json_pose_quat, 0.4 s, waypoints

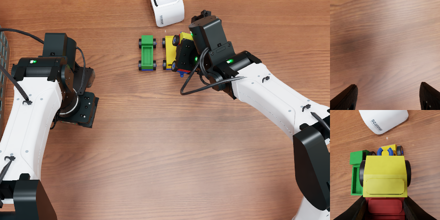R 453 -19 119, 59 30 -75, -4 -92 -40, 31. L 289 233 131, 3 -4 -100, -20 -98 3, 55. Camera 24 60 916, 33 -3 -94, -4 -100 2
{"right": {"position": [0.453, -0.019, 0.119], "rotation": [0.189, -0.932, 0.080, -0.299], "gripper": 0.031}, "left": {"position": [0.289, 0.233, 0.131], "rotation": [0.016, 0.995, -0.101, 0.018], "gripper": 0.055}}

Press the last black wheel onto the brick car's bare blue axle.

{"right": {"position": [0.495, -0.057, 0.073], "rotation": [0.021, -0.966, 0.016, -0.258], "gripper": 0.000}, "left": {"position": [0.290, 0.238, 0.144], "rotation": [0.007, 0.994, -0.100, 0.042], "gripper": 0.056}}
